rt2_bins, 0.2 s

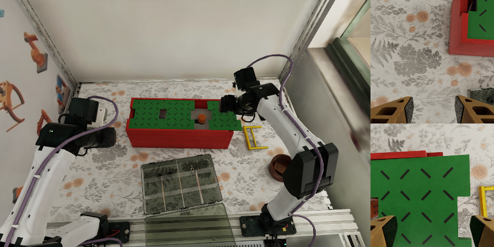R 405 -205 191, 46 10 -88, -7 -99 -15, 68. L 268 269 238, 48 0 -87, 0 -100 0, 40. Camera -102 16 879, 54 -3 -84, -5 -100 1

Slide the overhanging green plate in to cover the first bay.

0 128 129 121 129 128 130 64 128 128 128 128 128 128 145
